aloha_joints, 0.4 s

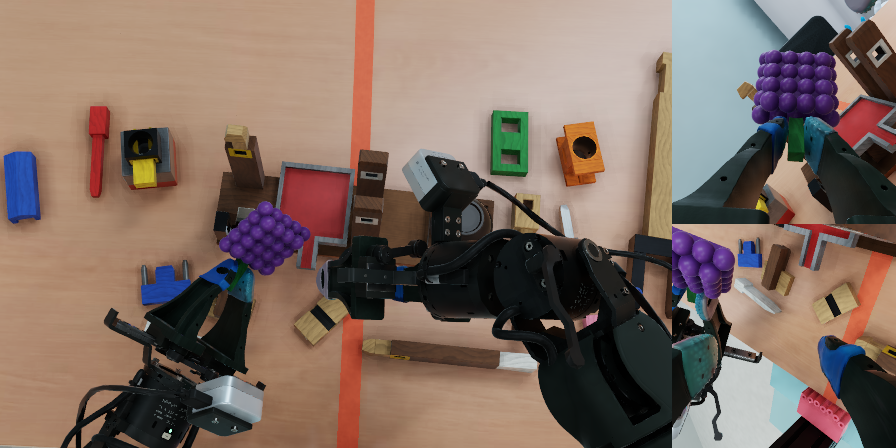R joints 6 24 -29 100 66 -16 -63, 226 -9 146, 14 67 -73, 13 -74 -66, 58. L joints 19 -13 12 62 28 28 -56, 230 94 135, 88 -46 14, -23 -65 -72, 9. Camera 44 4 914, 29 1 -96, 3 -100 0
[0.337, -0.224, 0.211, 1.081, 0.495, 0.486, -0.986, 0.09, 0.110, 0.420, -0.501, 1.751, 1.150, -0.276, -1.098, 0.63]

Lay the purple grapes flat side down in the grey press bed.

[0.374, -0.141, 0.207, 1.167, 0.484, 0.392, -0.813, 0.00, -0.149, 0.550, -0.541, 1.848, 0.939, -0.045, -0.766, 0.64]
